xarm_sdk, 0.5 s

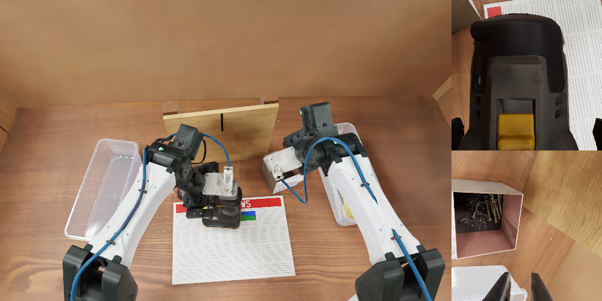R 422 -160 210, 44 17 -88, 78 41 47, 14. L 308 45 182, -7 -48 -87, -99 13 1, 94. Camera 45 21 933, 47 -1 -88, -3 -100 -1
right.set_servo_cartesian([421.7, -160.3, 209.5, 151.6, 2.7, 116.1])
right.set_gripper_position(128)
left.set_servo_cartesian([307.9, 45.4, 181.6, 179.5, -29.2, -97.0])
left.set_gripper_position(840)

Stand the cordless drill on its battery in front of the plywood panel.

right.set_servo_cartesian([421.5, -160.0, 209.4, 151.6, 2.7, 116.1])
right.set_gripper_position(129)
left.set_servo_cartesian([306.3, 54.8, 215.1, 179.0, -29.1, -96.8])
left.set_gripper_position(848)
